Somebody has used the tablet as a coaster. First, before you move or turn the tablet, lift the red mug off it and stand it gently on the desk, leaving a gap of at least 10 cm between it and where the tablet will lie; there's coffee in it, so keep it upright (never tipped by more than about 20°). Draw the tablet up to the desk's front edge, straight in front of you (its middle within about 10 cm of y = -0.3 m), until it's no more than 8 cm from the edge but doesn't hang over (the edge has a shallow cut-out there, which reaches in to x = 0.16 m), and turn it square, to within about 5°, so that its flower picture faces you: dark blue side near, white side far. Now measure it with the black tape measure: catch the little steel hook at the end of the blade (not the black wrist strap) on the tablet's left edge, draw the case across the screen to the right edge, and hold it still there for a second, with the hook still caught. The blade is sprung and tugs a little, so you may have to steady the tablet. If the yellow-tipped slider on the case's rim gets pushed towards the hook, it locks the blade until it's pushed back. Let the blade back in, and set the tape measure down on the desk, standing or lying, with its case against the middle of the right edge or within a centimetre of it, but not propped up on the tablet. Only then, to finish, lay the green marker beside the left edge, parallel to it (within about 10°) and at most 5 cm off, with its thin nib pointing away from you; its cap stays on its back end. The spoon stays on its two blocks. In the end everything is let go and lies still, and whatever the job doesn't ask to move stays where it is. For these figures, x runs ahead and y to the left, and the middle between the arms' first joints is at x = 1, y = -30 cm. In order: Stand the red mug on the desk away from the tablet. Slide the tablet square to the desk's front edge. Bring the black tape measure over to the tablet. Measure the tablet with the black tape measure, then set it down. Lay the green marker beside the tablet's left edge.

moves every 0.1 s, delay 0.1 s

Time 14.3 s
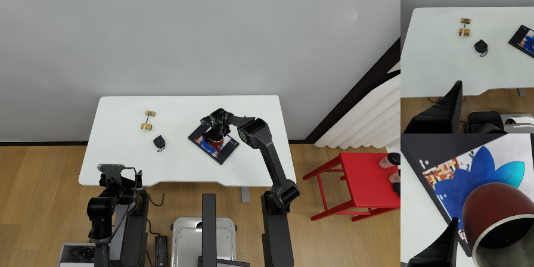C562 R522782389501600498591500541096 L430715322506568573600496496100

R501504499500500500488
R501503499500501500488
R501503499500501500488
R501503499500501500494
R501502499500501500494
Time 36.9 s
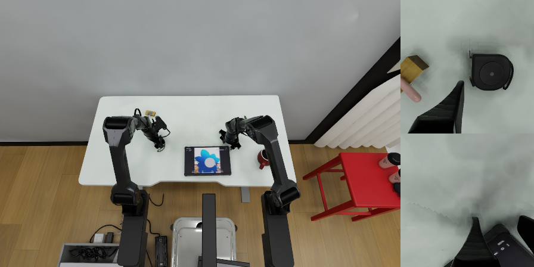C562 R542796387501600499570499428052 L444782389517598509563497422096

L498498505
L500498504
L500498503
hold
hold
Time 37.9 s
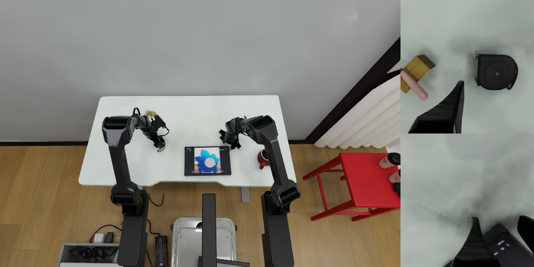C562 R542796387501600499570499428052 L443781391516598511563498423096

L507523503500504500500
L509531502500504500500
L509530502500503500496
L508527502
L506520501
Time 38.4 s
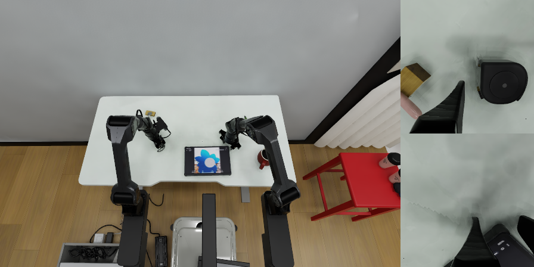C562 R542796387501600499570499428052 L444790392517598510561498421093

L505516500
L505511499
L504508499
L504506498500501500491
L504506498499501500491
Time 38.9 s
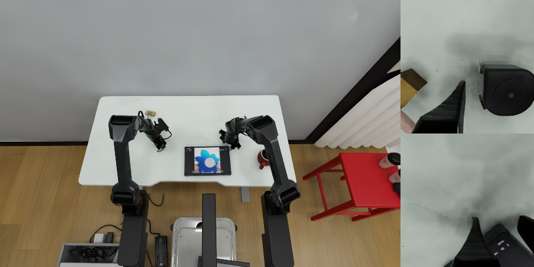C562 R542796387501600499570499428052 L445792393517598511561498421090

L504506498499501500482
L504506497499501500482
L503505497499501500482
L501503498500501500482
L500501499500500500482
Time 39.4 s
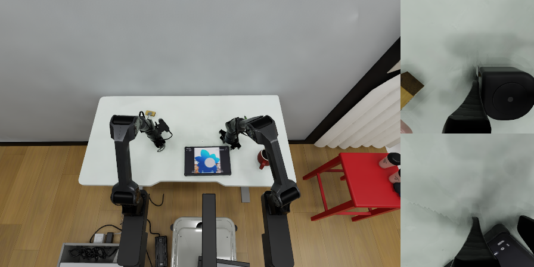C562 R542796387501600499570499428052 L446793392517598510561498420061

L500501500500500500485
L500501500500500500491
R500487500 L500494500500500500491
R500475500 L500487500500500500491
R492459496501490501500 L503480497495489495490
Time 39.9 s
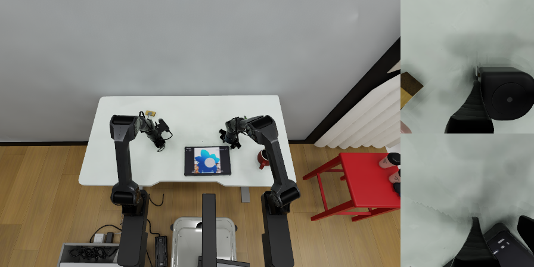C562 R541794388500600500570500428052 L446793392517598510561498420060

R485450490502479501500 L506473494489478490490
R473461484504464501500 L507472492484470487490
R463476481507453500500 L508474493481465486490
R458489479509447499500 L508477493480464487490
R457494480510445499500 L509479492478464488490
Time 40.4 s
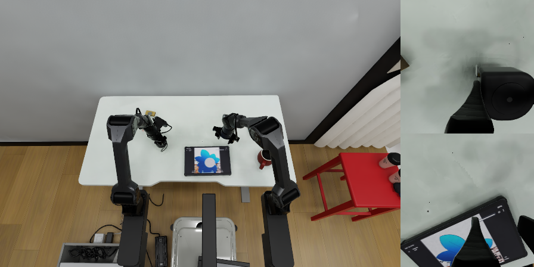C562 R532777385496600506591506460052 L448787390527596501580478445060

R457494484513444497500 L510481490477464489490
R457494486514444496500 L511484489476465490490
R457494486516444495500 L512488486474465491490
R457493486516444494500 L513492484472466492490
R457493486517445492500 L513493483470467493490
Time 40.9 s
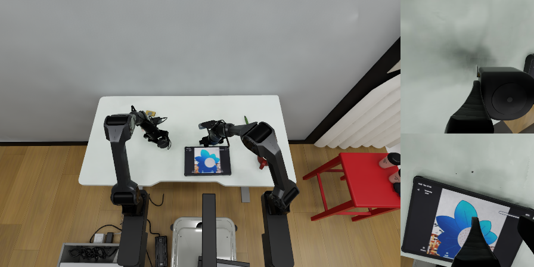C562 R514774378489598518593504536052 L452783386541590489591458498060

R456493486518445491500 L514493483470468493490
R454492488520446490500 L513492483469469494490
R453491490521446490500 L514491484468469495490
R452492489521447488500 L512491485470473496490
R453495488521448486500 L511491487473477497490
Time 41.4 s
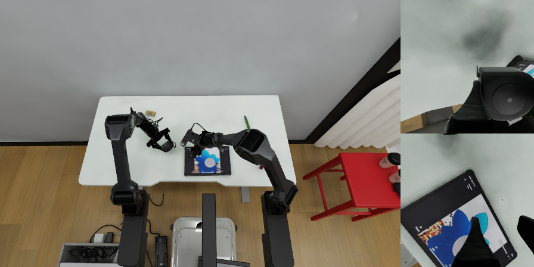C562 R496770373482593532543478588052 L457783380554581476577463552060

R454497487522449484500 L508491490479483497490
R455498487523450482500 L505492492483488498490
R456501490524451480500 L503492495489493498490
R456503493525452479500 L501492496493496498490
R462506496523458480500 L500492497496498498490
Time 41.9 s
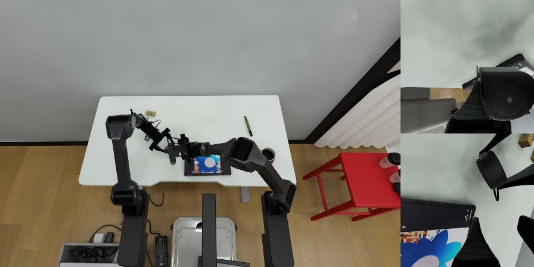C562 R477768368473586544472449581052 L460783377560575471565476572060

R467508498521463481500 L500492498497499497490
R476508500516473485500 L500492497497499498490
R483508501512481488500 L500493497497499498490
R492507500507489492500 L500494498497499498490
R497506499504494495500 L500495499
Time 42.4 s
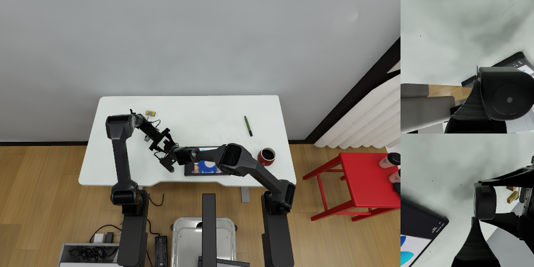C562 R465769368468580551433443548052 L460782376561573470564477574060

R500505499502497497500 L500496500
R500505499501498498500 L500498501
R500506499
R500506499
R500505499
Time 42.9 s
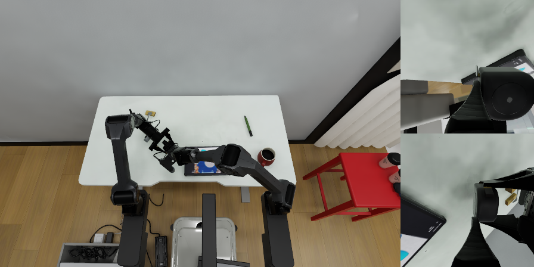C562 R465769368468580551430444545052 L460782376562572469563478574060

R500503499
hold
hold
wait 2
R499504502
R498509504
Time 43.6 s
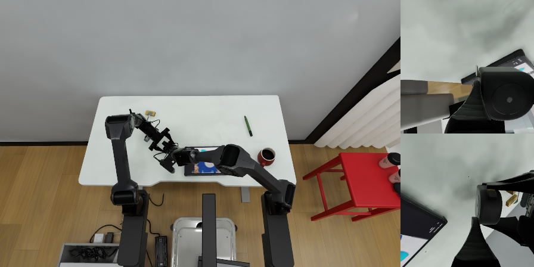C562 R465770368468580551430444544052 L460782376562572469563478574060

R495516508
R494520512
R493520514
R494519515
R496515515499501500493
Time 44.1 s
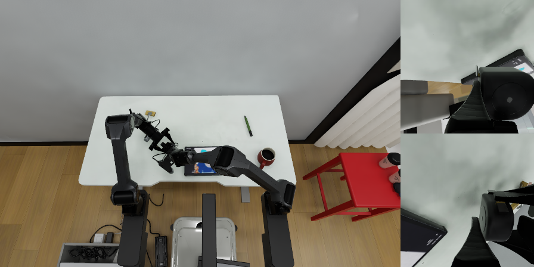C562 R462777370469580551428445542052 L460782376562572469563478574060

R497512512498502501493
R499507508
R501503505
R502501504499502501468
R502501504499502501468
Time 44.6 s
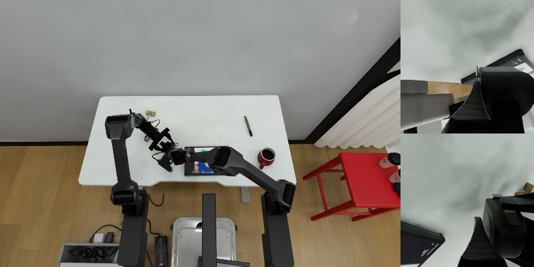C562 R460781373469580551428445542032 L460782376562572469563478574060

R502501503499502501482
R502502503499502501483
R503502503499502501483
R503501503
R502501502
R502501502
R502501502
R502501501
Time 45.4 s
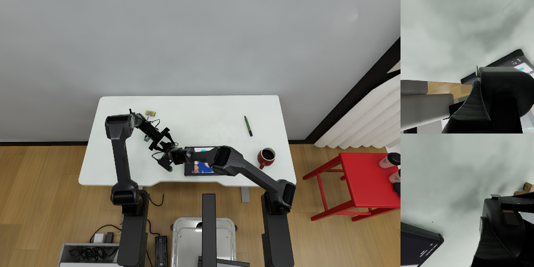C562 R460781373468580551429445543031 L460781376562572469563478574060

R502501501
R502501501
R502501501
R502501501
R502501501
R502501501
hold
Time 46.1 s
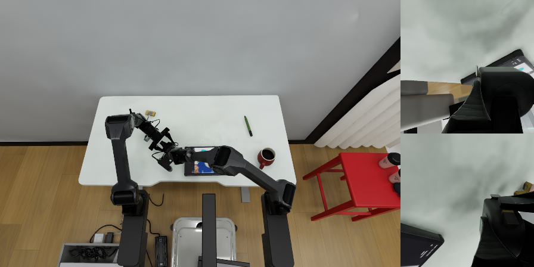C562 R460781373468580551429444543031 L460782376562572469563477574060

hold
hold
hold
L500500499500500500529
L500500499500500500529
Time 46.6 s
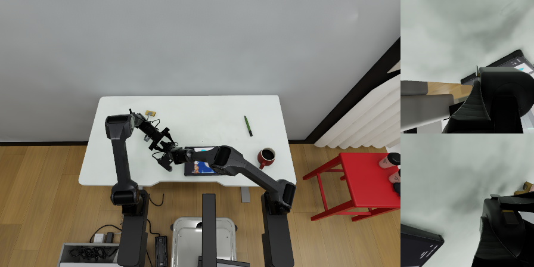C562 R461781374469580551430444545031 L460781376562572469563477574070

L500501499500500500519
R493495496501497500490
R491493495501497500490
R492493496501497500490
R493493497
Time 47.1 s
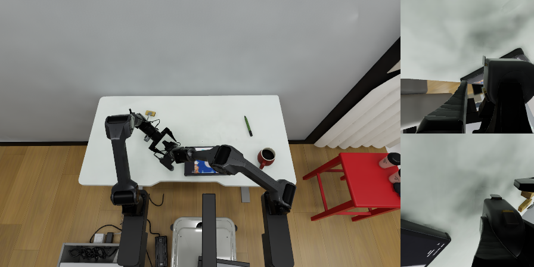C562 R463783375471581551430446546031 L460781376562572469563478575088

R494494498
R495495499
R502493495495505501490
R510493491489511501490
R520493483480520500490
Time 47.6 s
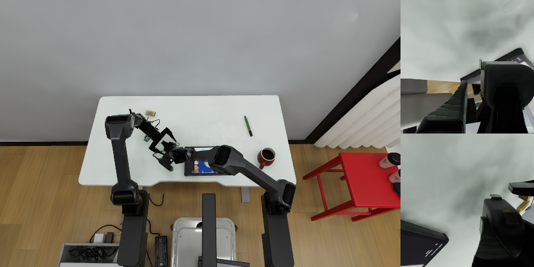C562 R462782373471582549430447548031 L460781376562572469563478575088

R528493478475527498490
R533498475473532496490 L506501504505506501491
R535502475473535494490 L514502507509513501491
R536505477474537492490 L526503510516524502482
R536507477476538491490 L535505512520532502482
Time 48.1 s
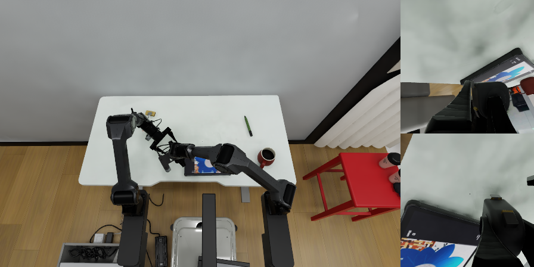C562 R472780362492596527454472584031 L463781377560574469568474569076

R533509478480535490490 L540509509521537502482
R532512480483531489490 L541511506520539502482
R526512485487524490490 L536512502517536502482
R521511489490518491490 L531512500514533501482
R514508495494511494490 L522510500510524501482
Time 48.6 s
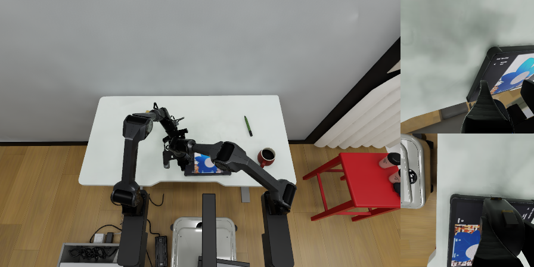C562 R482781355509599504491497600031 L479784381542583464591463521040

R509507498497506496490 L515508500507518501482
R507506500499504498490 L508505501504511501482
R507506501499503498490 L504503501502506500485
R507506501499503498490 L501502500501504500489
R507506501499502498490 L501501500501503500493
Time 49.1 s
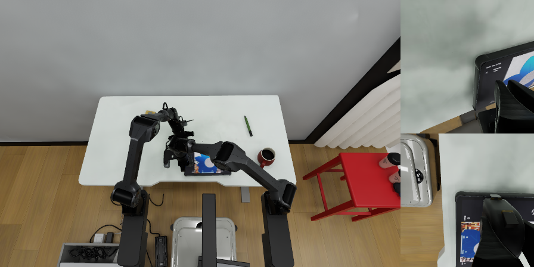C562 R483781353512599501497500600031 L484786381535586464593463502005

R506506501
R505505500
R504503499
R502501499
R502501499
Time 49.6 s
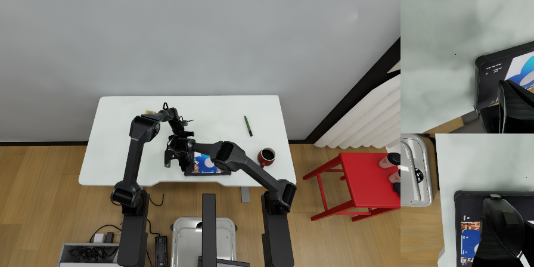C562 R484782354513599500498500600031 L484786381535587464593463500000

hold
hold
hold
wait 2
R497503500 L500507499
R494506500 L500513499
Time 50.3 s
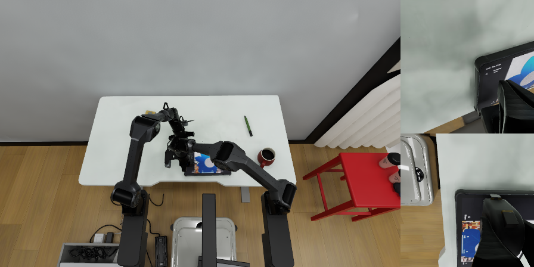C562 R484783354514599500498501600031 L484786381534587464593463499000

R494510500 L500518500
R494512500 L500520501
R494510500 L501517504
R493508501 L501514504
R493505501 L502509505
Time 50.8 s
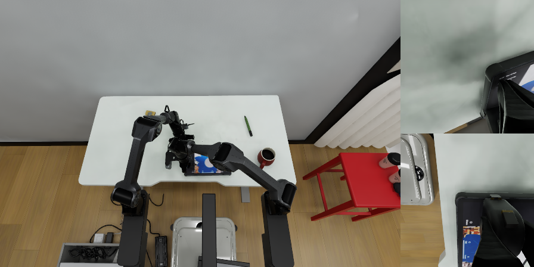C562 R485787353516599499499502600031 L483793379533586462593463498000

R494505501 L502508505
R496505501 L501507504
R498505501 L501507503
R501505501 L501507502
R504505501 L501507502
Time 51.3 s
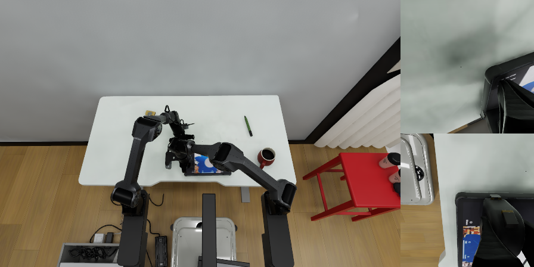C562 R485787353516599499499502600031 L484793380534586462593463498000

R509505501 L500506502
R513505501 L500506502
R519504502 L500506502
R525503502 L499506502
R535501502499500497490 L499505502
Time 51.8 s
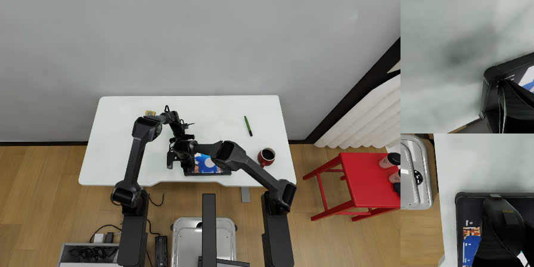C562 R487787353510599500499500600031 L484793380535586462593462499000

R542499502499499496490 L499506501
R549498502499499496490 L499506501
R552497503500498497490 L498505502
R555497504501497498490 L498505502
R556498505501497499490 L499506502
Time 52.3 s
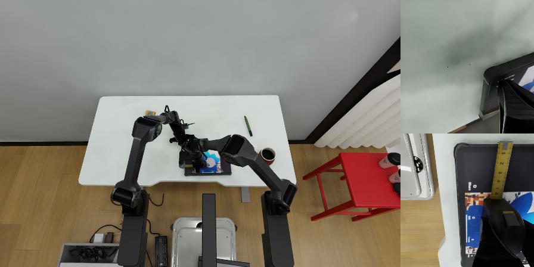C562 R503787353513599498502502600031 L484793380535586462592462499000

R559498505501497500490 L499506501
R561498505501497501490 L498505502
R562499505501497502490 L498506502
R561500504501496502490 L499506501
R556500504501496502490 L499506501
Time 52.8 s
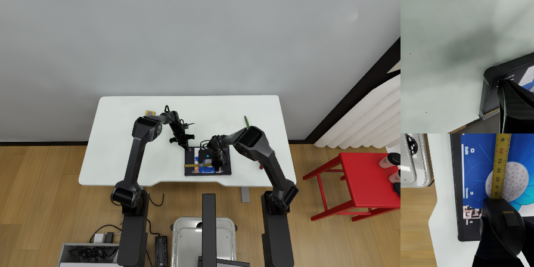C562 R527786355511599499502501600031 L484793380535586462592462499000

R552500503500496501490 L498506502
R543499502500496500490 L498506502
R535499501500497500490 L498505501
R524499501500497500490 L498505501
R517499501500497500490 L498506502
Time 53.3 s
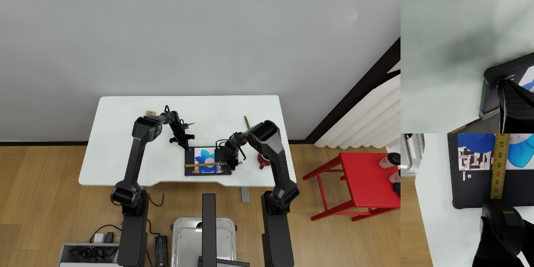C562 R544786356508600499502501600031 L484793380535586462592462499000

R510499500500497500490 L498506502
R506498500501497500490 L498506501
R504498500 L498506501
R504499500 L498506502
R504499500 L498506501
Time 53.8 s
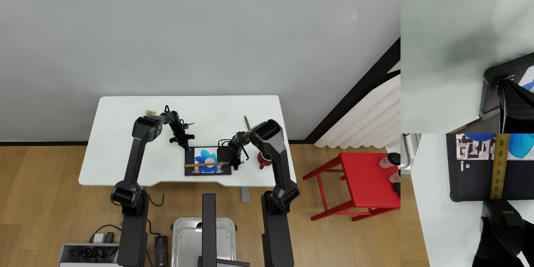C562 R547786357507600500500500600031 L484793380535586462592462499000

R504499500 L498505501
R503499499 L498506502
R502499499 L498506502
L498505502
L498505501
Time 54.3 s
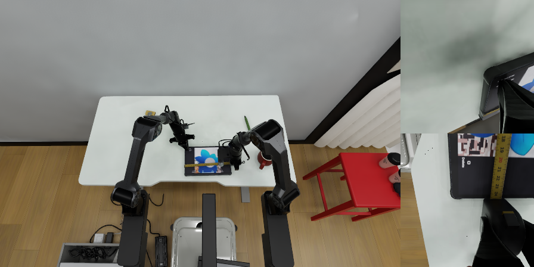C562 R547785357508600500499500600031 L484793380535586462592462499000

L498506501
L498506502
L498505502
L498506501
L499506501
L498505502
L498506502
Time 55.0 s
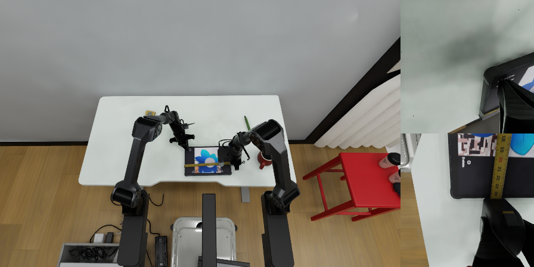C562 R547785356508600500499500600031 L484793380535586462592462499000

L498506501
L498505501
L498506501
L498506501
L498506501
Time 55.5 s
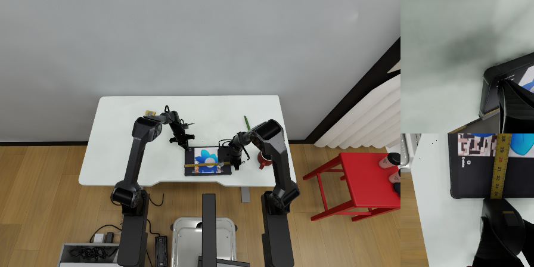C562 R547785357508600500499500600031 L484793380535586462592462499000

L498506502
L498505502
R494499500 L498505502
R487498500500499499490 L498506501
R472498499 L498506501
R458498498 L498506502
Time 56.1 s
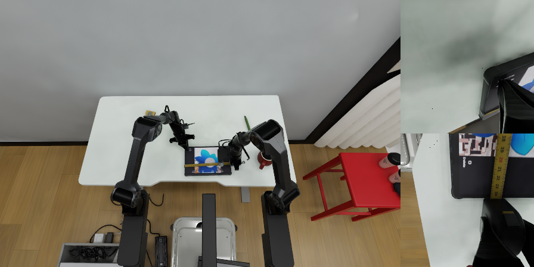C562 R547785356509600500498500600031 L484793380535586462592462499000

R443499498499501498490 L498506501
R435501496499501497490 L498505502
R431502494499501496490 L498506501
R429503493499501496490 L498506501
R431503493498502497490 L498506501
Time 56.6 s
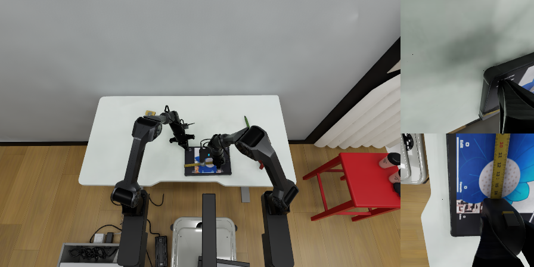C562 R520784357512599502497499600031 L484793380535586462592462499000

R434503492498502498490 L498505502
R438503492 L498505502
R442502493 L498506501
R449502493 L498506501
R455501493 L498506501
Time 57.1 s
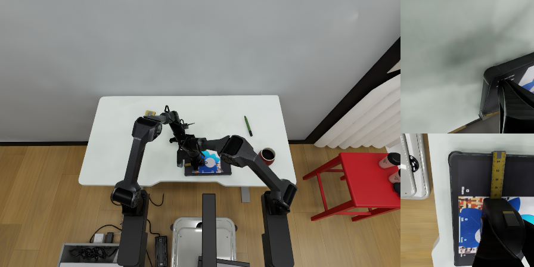C562 R497785355514599501498499600031 L484793380535586462592462499000

R464501493 L498506501
R471501493 L498506501
R477497494 L498506501
R480493493 L498506501
R484487493 L498505502
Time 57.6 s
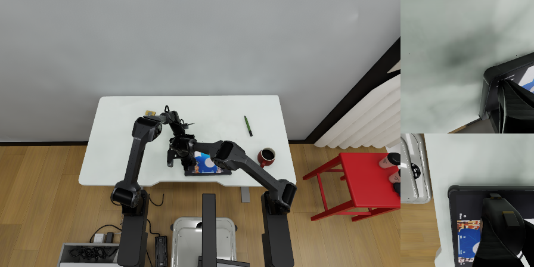C562 R487785356517599500499500600031 L484793380535586462592462499000

R488483493 L498506502
R489486494500499503490 L498506501
R488488495500499504490 L498505501
R488492494500499504490 L498505502
R489495494500499503490 L498506502
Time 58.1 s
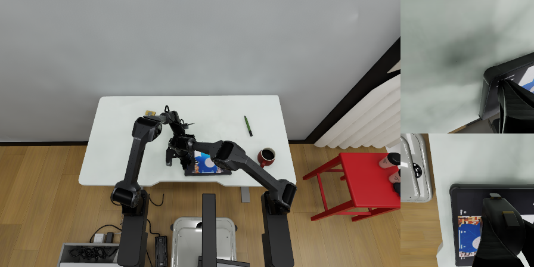C562 R486782356517599500499500600031 L484793380535586462592462499000

R489496494500499503490 L498506501
R489495494500499503490 L498505501
R490496495500499503490 L498505502
R492496497 L498506502
R494497500 L498506501
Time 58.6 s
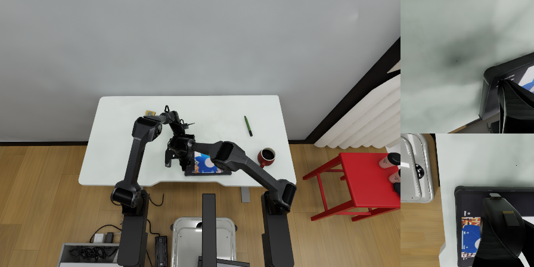C562 R485781354516599499499501600031 L484793380535586462592462499000

R495498502 L498506501
R497499502 L498505501
R498500501 L498505502
L498506502
L498506501
